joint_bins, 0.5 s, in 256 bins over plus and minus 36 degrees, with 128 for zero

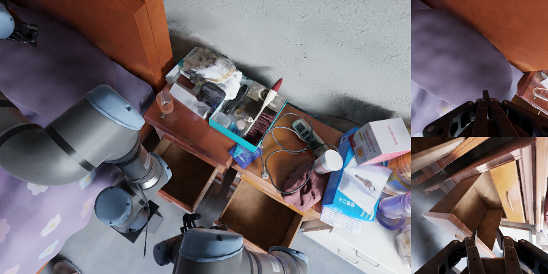R joints 22 -125 -136 -58 63 75, 163 -30 -108, 67 -45 -58, 41 -43 81, 42. L joints -10 -92 -85 -85 80 43, 272 806 362, 20 11 -97, 58 -81 3, 0. Camera 65 1 1072, 31 20 -93, 54 -84 0

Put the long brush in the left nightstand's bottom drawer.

105 201 93 150 108 105 122 128 128 128 128 128 128 0
